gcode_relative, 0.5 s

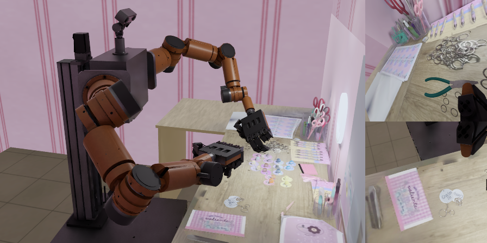R 489 -218 115, -16 15 -98, -89 -44 8, 51, tips -96 -73 150, -104 -125 153, -80 -143 151, -37 -90 44, -19 -109 35. L 683 293 24, 32 47 -82, 71 -69 -12, 50, tips -97 74 149, -102 121 146, -80 144 150, -37 91 42, -18 109 35. Base. Camera 583 -1639 856, -15 93 -34, 99 16 0

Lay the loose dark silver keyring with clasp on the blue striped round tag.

T1 G91 G1 X0.0 Y0.0 Z0.0 A0.0 B0.0 C0.0 S49.6
T2 G91 G1 X0.9 Y-0.2 Z-4.0 A0.1 B-0.1 C-0.1 S49.9
T2 M100 (index) 0.8 -2.9 -5.0
